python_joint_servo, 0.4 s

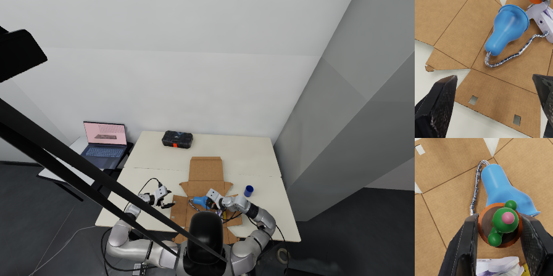R joints -68 -56 42 -26 88 65 -7, 273 -9 139, 29 63 -72, 90 -44 -2, 34. L joints -29 112 -43 -7 -77 -7 -54, 267 201 178, 36 -73 -58, -90 -44 0, 69. Camera -79 -15 1034, 69 4 -72, 5 -100 0
right.servo_j([-1.194, -0.969, 0.728, -0.453, 1.541, 1.126, -0.124])
right.gripper.move(0.034)
left.servo_j([-0.512, 1.953, -0.749, -0.120, -1.350, -0.120, -0.935])
left.gripper.move(0.069)

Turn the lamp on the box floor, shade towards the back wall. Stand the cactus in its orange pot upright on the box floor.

right.servo_j([-1.212, -0.675, 0.863, -0.434, 1.630, 1.102, -0.472])
right.gripper.move(0.028)
left.servo_j([-0.505, 1.956, -0.751, -0.114, -1.350, -0.124, -0.933])
left.gripper.move(0.070)
